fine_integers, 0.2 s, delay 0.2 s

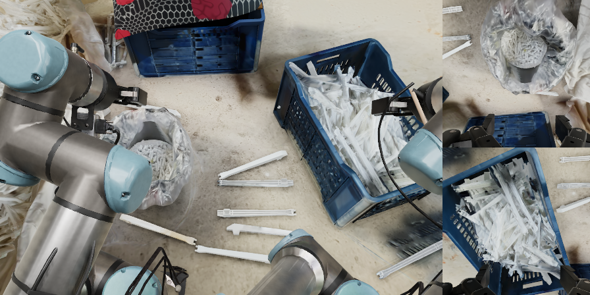R 371 -298 412, 47 -2 -88, -1 100 -2, 88. L 373 290 400, 47 -3 -88, 3 100 -1, 78. Camera -31 46 963, 47 3 -88, 6 -100 0
37118,-29796,41164,-183,26470,-295,8760,37293,28998,40010,375,26541,-271,7777

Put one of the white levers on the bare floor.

37118,-29796,41164,-183,26470,-295,8760,36976,18244,30547,6346,27279,-1214,4399
